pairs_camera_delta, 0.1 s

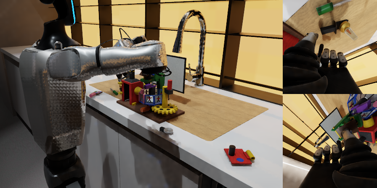R 13 -126 868, 53 54 65, 5 75 -66, 24, tips -6 -76 142, -4 -116 143, 3 -82 91, 19 -84 92, 32 -91 85. L -71 -50 1112, 2 93 36, 93 -15 33, 28, tips -4 81 138, -2 124 140, 6 89 85, 19 95 85, 32 100 78. Camera 378, 0 -94 -33

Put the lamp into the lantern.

R: position x=+0 y=+0 z=+0 grip=+4 thumb thumb_x=+0 thumb_y=+0 thumb_z=+0 index index_x=+0 index_y=+0 index_z=+0 | L: position x=+1 y=+2 z=+10 rotation rx=+10.8 ry=-1.1 rz=+5.0 grip=-2 thumb thumb_x=+0 thumb_y=+1 thumb_z=+0 index index_x=+0 index_y=+0 index_z=+0 middle middle_x=+0 middle_y=+0 middle_z=+0 ring ring_x=+0 ring_y=+0 ring_z=+0
